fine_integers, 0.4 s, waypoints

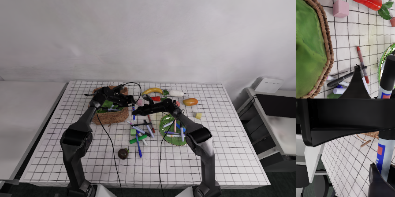R 403 74 165, 2 88 -47, 34 -44 -83, 15. L 465 106 184, 30 -55 -78, -5 -82 56, 53. Camera -65 10 894, 63 -2 -78, 1 -100 3
40350,7433,16519,-20348,-3388,-2348,1454,46481,10637,18442,25080,576,4080,5300

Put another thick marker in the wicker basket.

40354,7435,16531,-20353,-3400,-2329,0,46965,9220,18507,24832,405,4372,5324
